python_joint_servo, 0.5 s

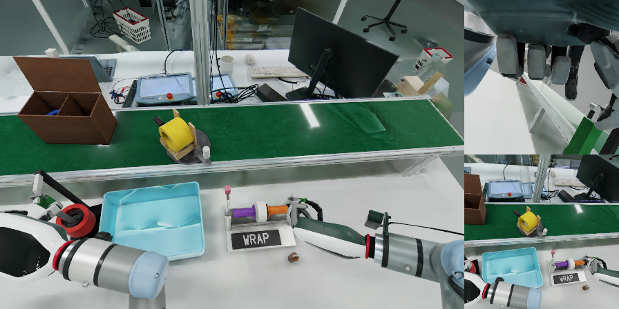R joints 23 -94 140 -212 -86 -221, 408 -209 222, 92 9 -38, -10 99 0, 8, tips 26 100 182, 27 124 185, 32 113 125, 3 132 142, -23 143 118. L joints -3 -118 -109 182 67 -70, 335 467 268, 78 38 -50, -41 91 4, 43, tips -21 88 197, -24 145 202, -19 114 125, -3 124 104, 16 127 84. Camera 154 25 818, 56 -4 -83, 1 -100 6
right.servo_j([0.403, -1.638, 2.451, -3.695, -1.509, -3.856])
right.gripper.move(0.008)
right.move_thumb(0.026, 0.100, 0.182)
right.move_index(0.027, 0.124, 0.185)
right.move_middle(0.032, 0.113, 0.125)
right.move_ring(0.003, 0.132, 0.142)
right.move_little(-0.023, 0.143, 0.118)
left.servo_j([-0.057, -2.067, -1.897, 3.180, 1.167, -1.217])
left.gripper.move(0.043)
left.move_thumb(-0.021, 0.088, 0.197)
left.move_index(-0.024, 0.145, 0.202)
left.move_middle(-0.019, 0.114, 0.125)
left.move_ring(-0.003, 0.124, 0.104)
left.move_little(0.016, 0.127, 0.084)

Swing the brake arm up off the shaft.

right.servo_j([0.689, -1.429, 2.392, -3.901, -1.936, -3.590])
right.gripper.move(0.007)
left.gripper.move(0.048)
left.move_thumb(-0.021, 0.089, 0.196)
left.move_index(-0.024, 0.145, 0.201)
